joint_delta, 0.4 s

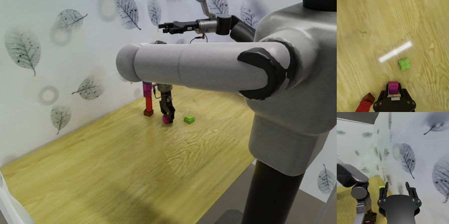R joints 35 29 -10 -76 31 17 59, 586 -115 337, 47 88 -1, 88 -47 -1, 58. L joints -78 7 106 -61 -20 33 -61, 462 -14 20, -2 -8 -100, -96 28 0, 31. Camera -182 620 632, 60 -59 -54, -70 -71 0

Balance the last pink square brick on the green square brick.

R500500500500500500500499 L462517491462492520476494
